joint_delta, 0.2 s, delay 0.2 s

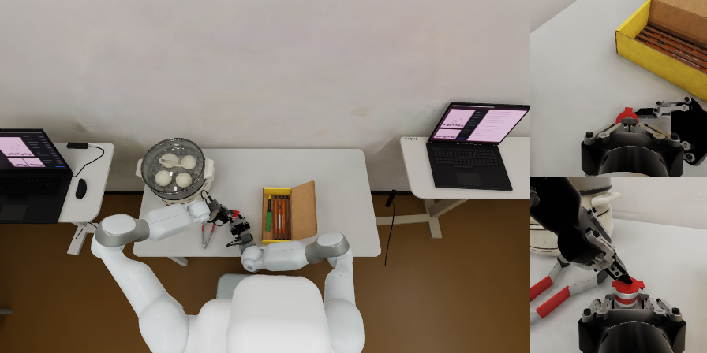R joints -9 77 -83 82 81 13 53, 498 150 15, 76 38 -53, 44 -90 -1, 38. L joints -26 -45 102 -89 -78 14 5, 503 149 46, 31 -44 -84, -81 -59 0, 0. Camera 58 -16 1413, 43 1 -90, 3 -100 0

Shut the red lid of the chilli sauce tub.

R500500500501499501500490 L512496504510505491500500
